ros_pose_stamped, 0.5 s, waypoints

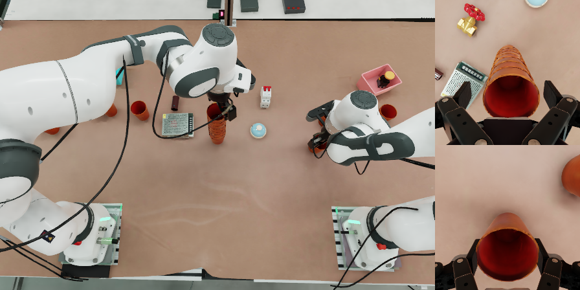R 312 -368 64, -1 0 -100, 44 -90 0, 68. L 363 37 264, 0 -1 -100, -80 -59 0, 88. Camera -39 29 1061, 32 2 -95, 1 -100 -1
right_pose: {position: {x: 0.3121, y: -0.3679, z: 0.0636}, orientation: {x: -0.974, y: -0.228, z: 0.002, w: 0.002}}
right_gripper: {position: 0.0677}
left_pose: {position: {x: 0.3630, y: 0.0373, z: 0.2636}, orientation: {x: 0.893, y: -0.450, z: 0.003, w: 0.003}}
left_gripper: {position: 0.0885}

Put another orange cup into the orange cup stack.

right_pose: {position: {x: 0.3211, y: -0.2826, z: 0.1869}, orientation: {x: -0.955, y: -0.294, z: -0.032, w: 0.019}}
right_gripper: {position: 0.0279}
left_pose: {position: {x: 0.3649, y: 0.1538, z: 0.2986}, orientation: {x: 0.940, y: -0.342, z: 0.003, w: 0.002}}
left_gripper: {position: 0.0886}
